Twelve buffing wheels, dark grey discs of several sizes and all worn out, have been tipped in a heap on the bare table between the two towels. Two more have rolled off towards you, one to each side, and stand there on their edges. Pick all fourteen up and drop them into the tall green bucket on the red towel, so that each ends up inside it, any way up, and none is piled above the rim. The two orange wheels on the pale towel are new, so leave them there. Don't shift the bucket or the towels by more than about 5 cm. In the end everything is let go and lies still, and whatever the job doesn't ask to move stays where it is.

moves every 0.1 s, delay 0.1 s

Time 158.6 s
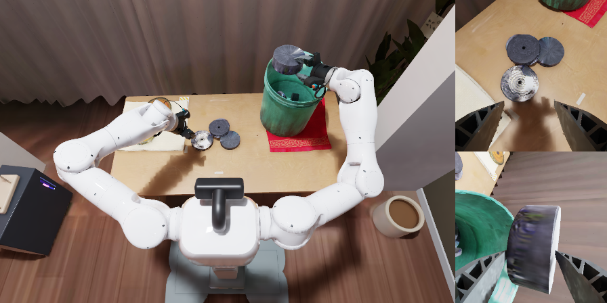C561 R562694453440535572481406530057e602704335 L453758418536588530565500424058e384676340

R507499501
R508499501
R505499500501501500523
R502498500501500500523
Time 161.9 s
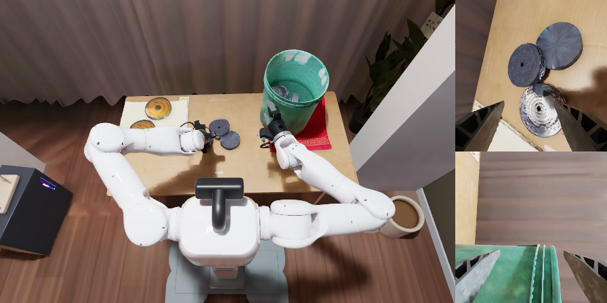C561 R535731430469509595499400509078e609712312 L470776426518576562522559422058e401680358

R507537488500496499500 L508513501506506507500
R508537487500495499500 L508513502506506507500
R512536486499495499500 L508512503506505506500
R513535485499495499500 L508512502507505506500
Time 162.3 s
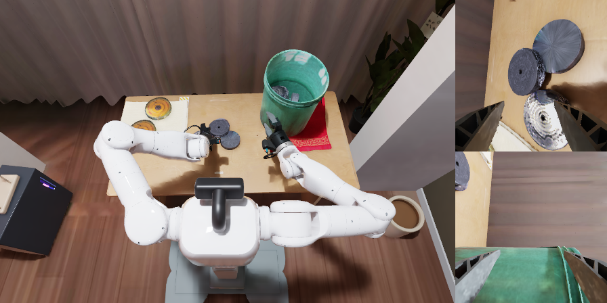C561 R537744425463507593499400508078e609712309 L473780428517571569510568427058e407683362

R516531482500495498500 L508512503507505507500
R517529479499495498500 L508514502506505507500
R511519487499497499500 L504508502504503504500
R511512486499498499500 L503508502503503503500
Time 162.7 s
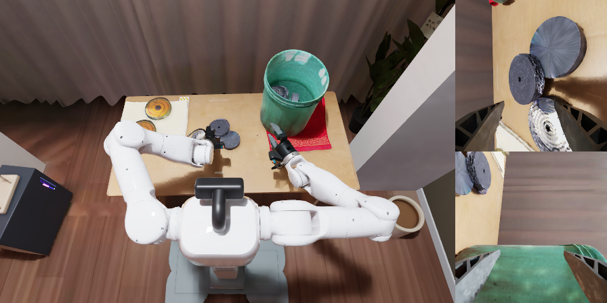C561 R542755419457508590497400507078e610709306 L477784429516565574500575434058e413687365

R511508482501497500500 L503507505504503504500
R512511482 L504508503504503504500
R507509489 L502505501502502503500
R505503490 L500505501
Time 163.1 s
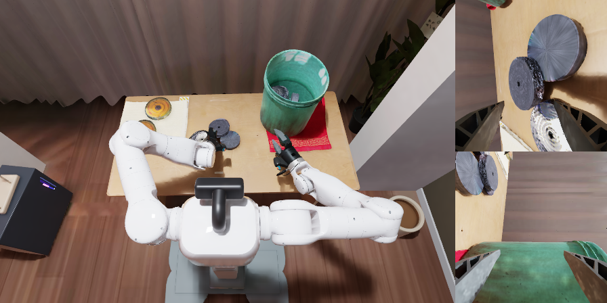C561 R546758414455507589497400507078e611705304 L478786430516562577493579439058e416689367

R506500489 L500504504501500501500
R505501489 L501504503
R504501490 L501504502
R503500491 L501503502
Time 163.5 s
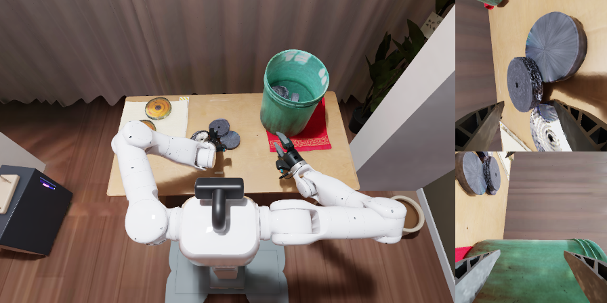C561 R548758410455507589497400506078e612702303 L479788431515561578492579439058e417690367

R503501492 L501503502501501500500
R504501492 L501503502
R504500492 L500504502e506499502
R502500495 L501502501e506498502
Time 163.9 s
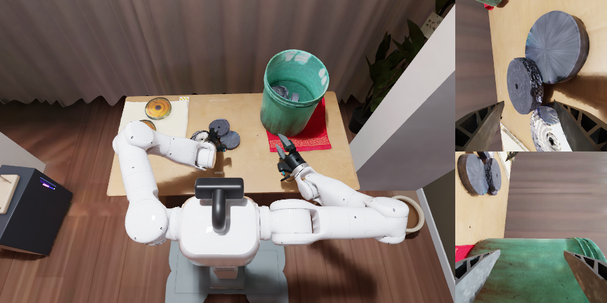C561 R550758408455507589497400506078e612699303 L479789432516561578492579440058e418691368

R500501497
R499501498 L499499502
R499501498
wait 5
L500505507500496501500
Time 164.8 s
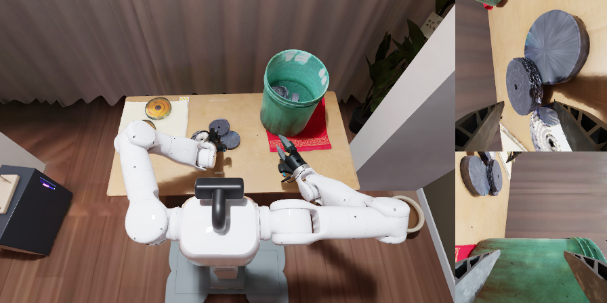C561 R550758407455508589497400507078e612698303 L479789433516561578492580440058e419691368

L500511515500492501500
L502508509500495500500
L502508507500497500500
L500509510500496501500
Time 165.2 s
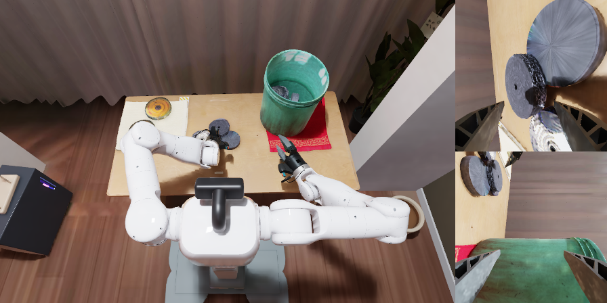C561 R550758406455508589497400507078e612698303 L479792437510560579495580440058e423694369

L501510510500496501500
L501507506
L501506504
L500505504
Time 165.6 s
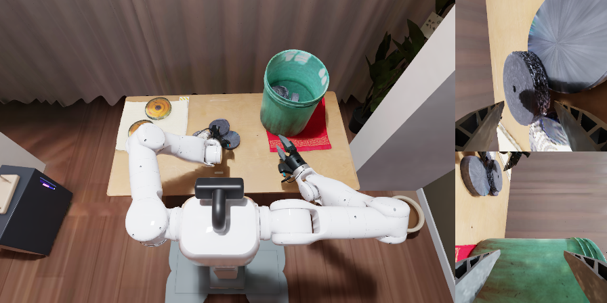C561 R550758406455508589497400507078e612698303 L479794441506560580497580440058e426698370

L501506504
L500506505
L500505504
L500504503500499500460
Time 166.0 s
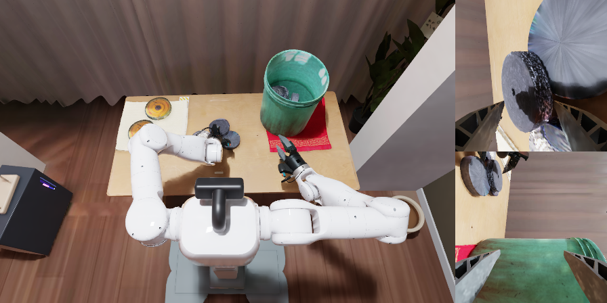C561 R550758406455508589497400507078e612698303 L480796443506560580497580440058e427699370

L500505501499499500460
L501503500499500500460e505499501
L500502499500500500467
L500503498500500500467
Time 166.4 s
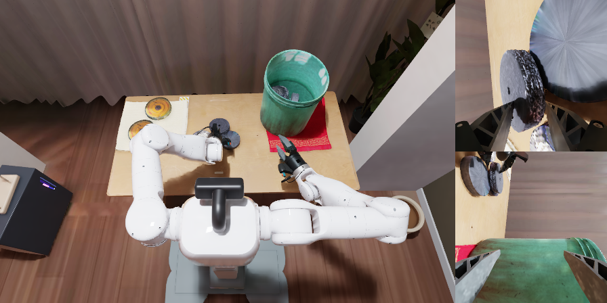C561 R550758406455508589497400507078e612698303 L480796444506560580498580440033e428699370

L500503498499500500467
L500503498
L500503497
L500503497
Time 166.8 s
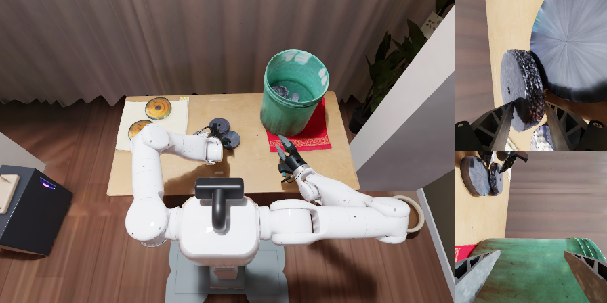C561 R550758406455508589497400507078e612698303 L480796444506560580498580440033e428698370

L500503497
L500503497
L500503497
L500503497
L500503498
L500503497
L502491498
L504479499
L509463504502502499490
L513453507505505498472
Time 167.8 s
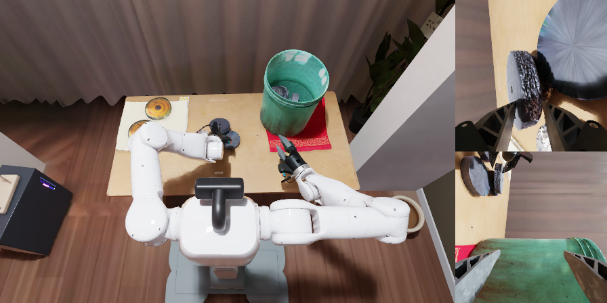C561 R550758406455508589497400507078e612698303 L481791444506560579497580440026e428695370

L516446509509505497476
L517443510511504496481
L517442510511505496480
L517442511511505497480
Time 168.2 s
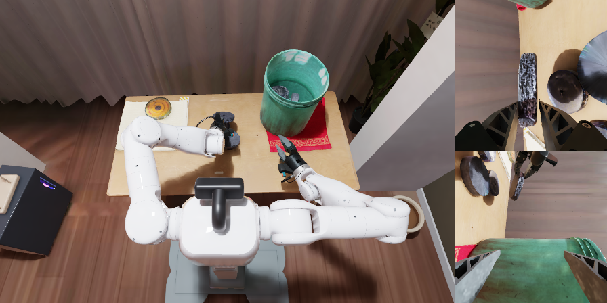C561 R550758406455508589497400507078e612698303 L488768447515549586497587450020e424684369

L517441511511504497490
L518441510511505497490e494482495
L518441511510505498490e495481494
L518443510509505498490
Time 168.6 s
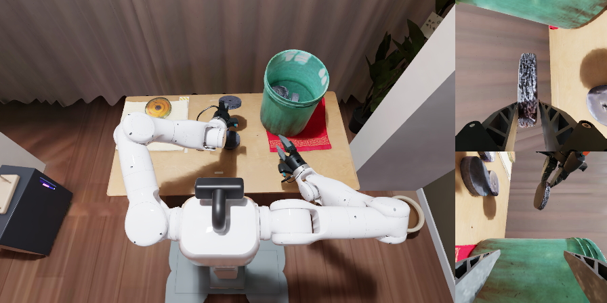C561 R550758406455508589497400507078e612698303 L494748451522538590497592462020e423676367

L520441510508506499490
L521442509506507500490
L524441510505508500490
L525441511504509500490
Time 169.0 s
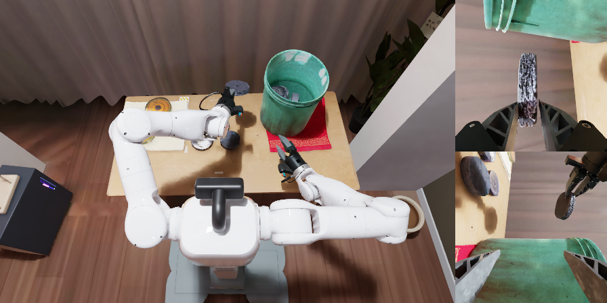C561 R550758406455508589497400507078e612698303 L503728454531531590495595469020e424667364

L528443511503509501490
L530444511502509501490e509483493
L535452509501510501490e513489496
L535459510500509500490
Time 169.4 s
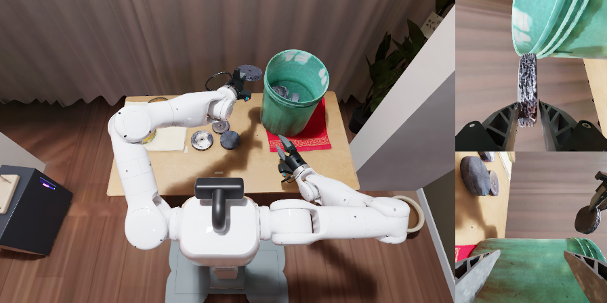C561 R550758406455508589497400507078e612698303 L515708457543532585488595470020e428658360

L535470508500508501490
L532477507501506501490
L533487505500506500490
L534491505500506500490
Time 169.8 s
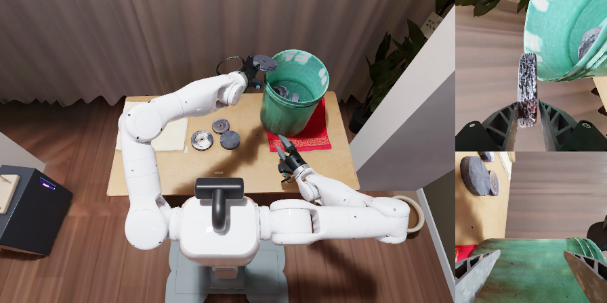C561 R550758406455508589497400507078e612698303 L530697460552534578483594470020e437657361

L531497505500505500490
L526499504500505500490e517513507
L521501503500504500490e512512506
L512499502
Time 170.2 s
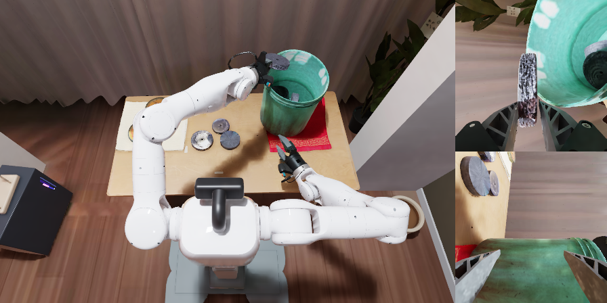C561 R550758406455508589497400507078e612698303 L540697461557535574480594471020e444659362

L511500500
L511500501500502499490
L511501501
L508500502501501500490
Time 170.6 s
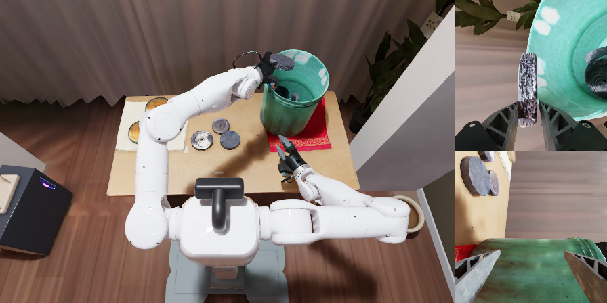C561 R550758406455508589497400507078e612698303 L545698461559535573480593471020e447662363

L508500501
L508501501501502500490
L507501501
L506501502
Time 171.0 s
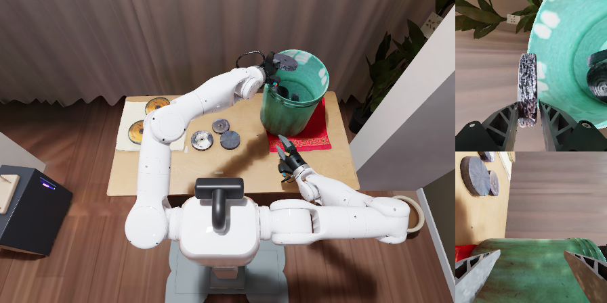C561 R550758406455508589497400507078e612698303 L548699462560535572479594472020e450663364

L504500501500500499534
L502499500500500499534
L500498500500500499526
L500498501500500500506
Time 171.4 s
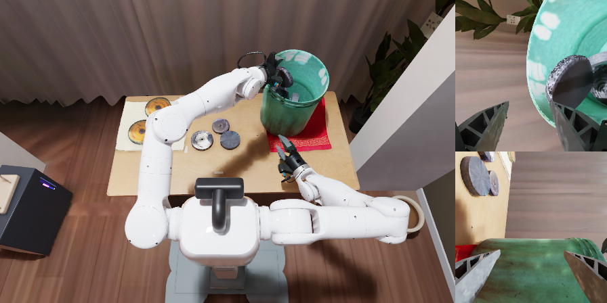C561 R550758406455508589497400507078e612698303 L549699462560535572479594472050e451664364

hold
hold
hold
hold
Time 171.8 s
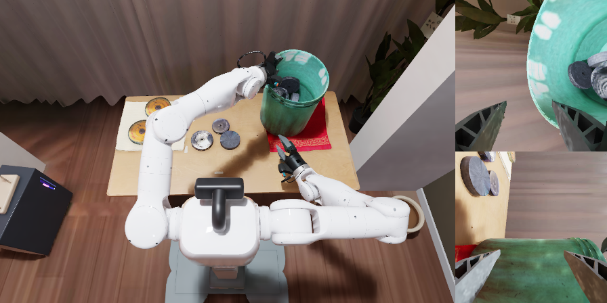C561 R550758406455508589497400507078e612698303 L549699462560535572479594472053e451664364

hold
hold
hold
hold
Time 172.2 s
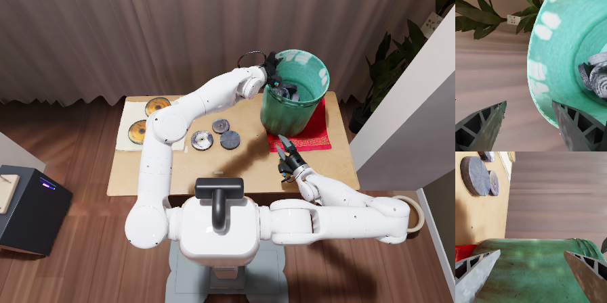C561 R550758406455508589497400507078e612698303 L549699462561535571479594472053e451664364

hold
L487499496498494495515
L475498493495487491515
L471502490493485490508
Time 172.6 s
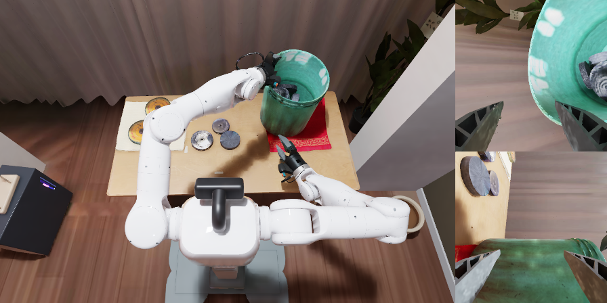C561 R550758406455508589497400507078e612698303 L545699462557534575486594469063e448663364

L472504489494486490500
L474512490494486490500
L475517491493486490500
L478523490492486490500
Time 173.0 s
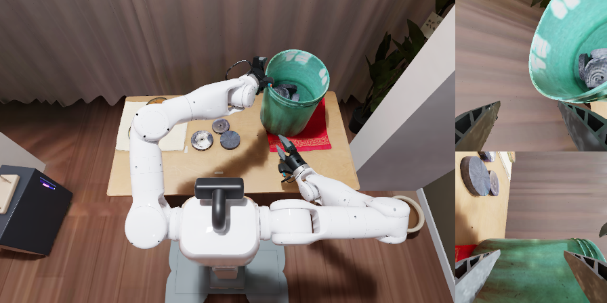C561 R550758406455508589497400507078e612698303 L533701459544533584508591460068e439664365

L479524492493485490500e486526509
L483528491493486490500e490530510
L484530492492486489500
L485530493492486490500
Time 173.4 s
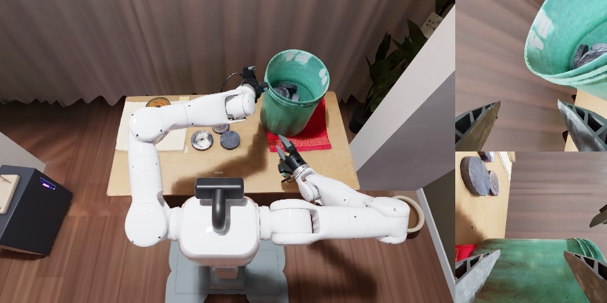C561 R550758406455508589497400507078e612698303 L524710456529535589531584456068e434673368

L486531493493485490500
L488532493493485490500e504521504
L490534492492486490500e506515503
L488529495494486491500
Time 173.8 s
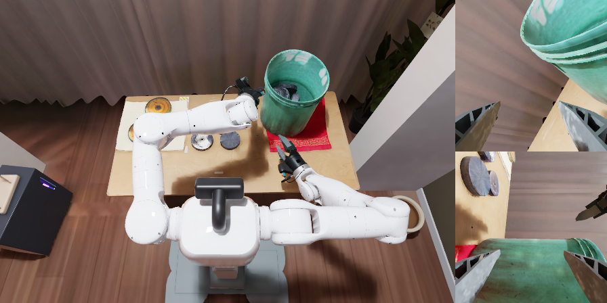C561 R550758406455508589497400507078e612698303 L518722453515541590553573458068e435685371

L489531495493485490500
L490532495493485489500
L491532495493485489500e509516501
L490533495493485490500e510513500
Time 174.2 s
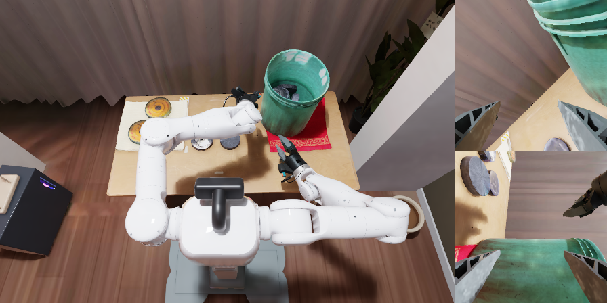C561 R550758406455508589497400507078e612698303 L512735451500550587575558467068e438694371

L490529496494485491500
L490531495493485491500
L491531495493485490500
L491532494493485490500
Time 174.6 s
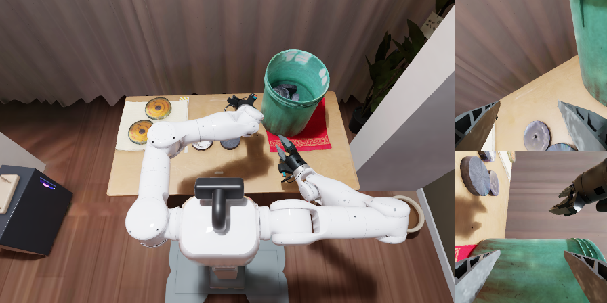C561 R550758406455508589497400507078e612698303 L508747450489558581588544481068e442700371

L490532494493485490500
L491531495493485490500
L490531495493484490500e508508498
L490531495493484490500e507506498
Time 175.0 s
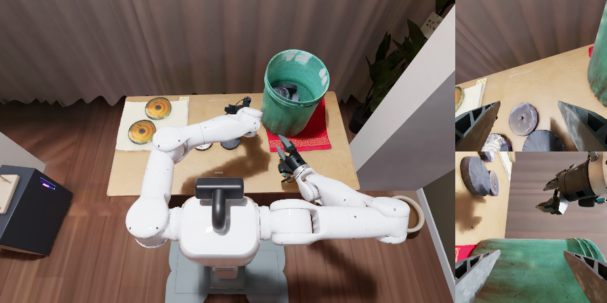C561 R550758406455508589497400507078e612698303 L504760448481569570596528498068e445706370

L489528496494485492500
L489530495494485491500
L490531494494485490500
L489530494493484490500
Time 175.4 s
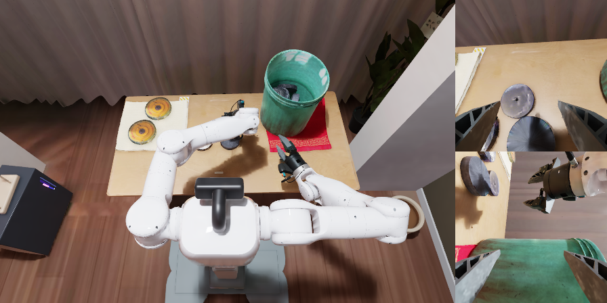C561 R550758406455508589497400507078e612698303 L500770446476575561597518516068e447709369

L489530494493484490500
L489527495494486491500e500505499
L490524495495488492500e499503499
L490516499497491495500
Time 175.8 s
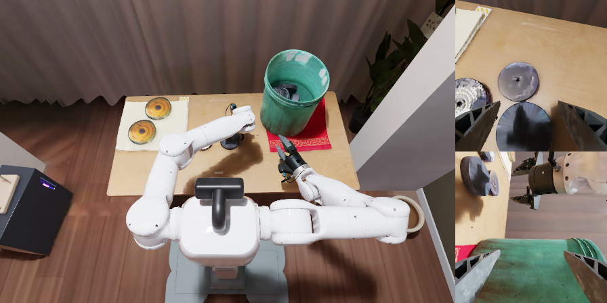C561 R550758406455508589497400507078e612698303 L496781444476584549593506535068e448713368

L494510498498495497500
L495509498498496498500
L495510498498496497500
L495510498498496497500
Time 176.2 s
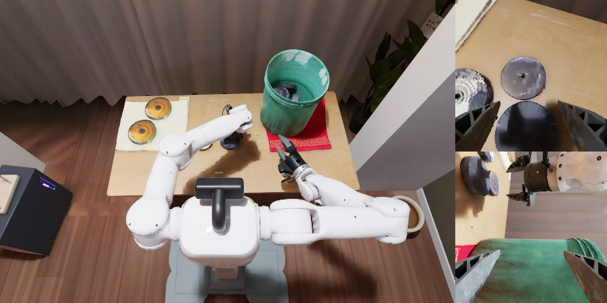C561 R550758406455508589497400507078e612698303 L494785444476587544590503543068e447714368

L496509497498496498500e498496501
L496508498498497498500e499495502
L494504501500498499500
L495506500499497498500
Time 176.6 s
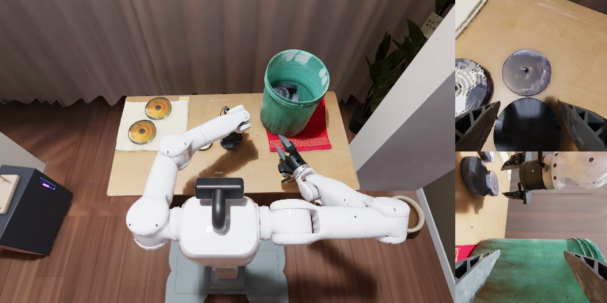C561 R550758406455508589497400507078e612698303 L493788443478588541588501547068e447714368

L497506499499498499500
L498504499
L500502499
hold
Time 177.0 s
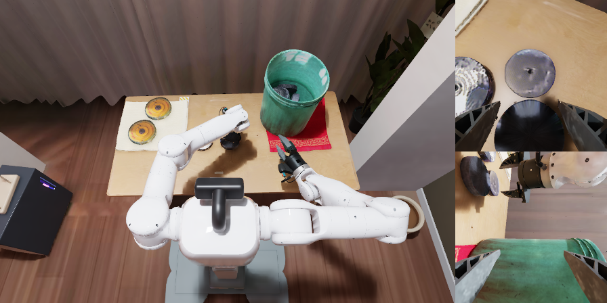C561 R550758406455508589497400507078e612698303 L491790443478589540587500549068e447715368

hold
R499503495500500500463 L499511501
R497507489500500500463 L498520503
R496510485500500500476 L496525502
R495511484499501500494 L496525503
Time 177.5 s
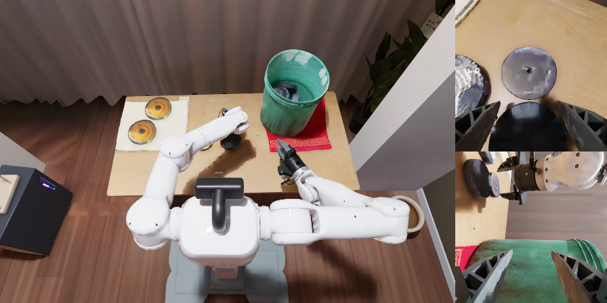C561 R549760404455507589497400506045e612698302 L491795444478589540587499549068e448717367

R494511485 L496522503
R493510485 L497518502
R494511485 L498509500
R493512485499501500500 L499503499
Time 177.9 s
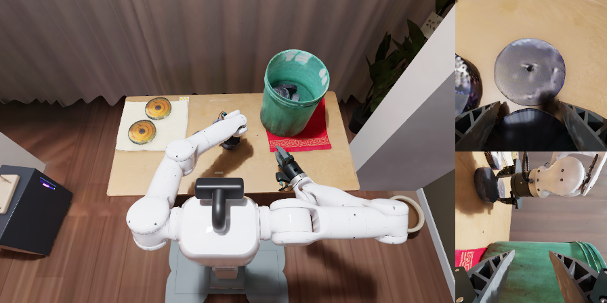C561 R548763398455508589496400507042e612699302 L490802445478589540587500549068e452720366

R493511485 L502502496499499500500
R492510485 L503503493
R493511486499501500500 L507505487495500497500
R492512486 L509507483491501495500
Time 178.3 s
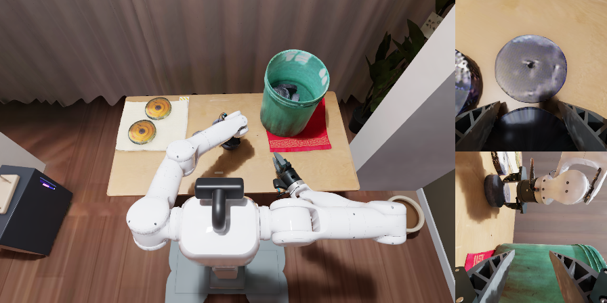C561 R545768392457508590496400507042e612701302 L491803444478589539587500550068e452720366

R491511485 L511506480488501493500
R492511486499501500500 L513505477486500492500
R493511486 L513504476490501495500
R492511486500501501500 L514502477496502498500
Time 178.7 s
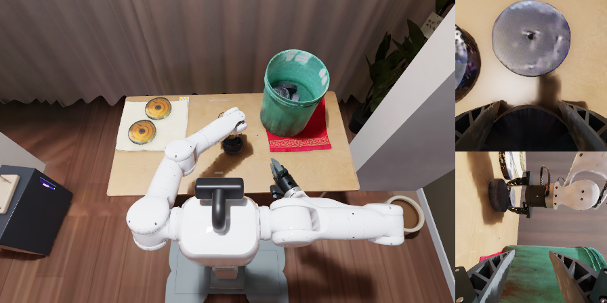C561 R542772387458509590495400508042e611704301 L495804437486596525587500549069e451720366

R492511486 L515501477499504499500
R492512485499501500500 L514501477499506499500
R493511486 L514501478499507500500
R493511486499501500500 L514501478500508500500
